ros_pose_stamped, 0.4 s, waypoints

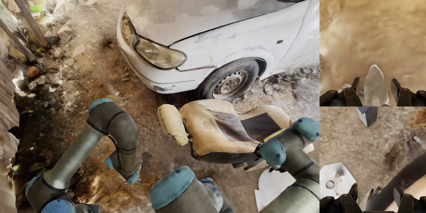R 272 -516 397, 0 -1 -100, 65 76 -1, 64. L 409 178 -102, 0 0 -100, 95 32 0, 56. Camera -51 -57 1171, 63 4 -78, 7 -100 0
right_pose: {position: {x: 0.2718, y: -0.5160, z: 0.3969}, orientation: {x: 0.347, y: 0.938, z: -0.004, w: 0.000}}
right_gripper: {position: 0.0635}
left_pose: {position: {x: 0.4092, y: 0.1783, z: -0.1025}, orientation: {x: -0.583, y: -0.813, z: 0.001, w: 0.000}}
left_gripper: {position: 0.0562}

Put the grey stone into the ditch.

right_pose: {position: {x: 0.2718, y: -0.5160, z: 0.3970}, orientation: {x: 0.347, y: 0.938, z: -0.003, w: 0.000}}
right_gripper: {position: 0.0637}
left_pose: {position: {x: 0.4098, y: 0.1779, z: -0.1040}, orientation: {x: -0.583, y: -0.812, z: 0.001, w: 0.000}}
left_gripper: {position: 0.0137}
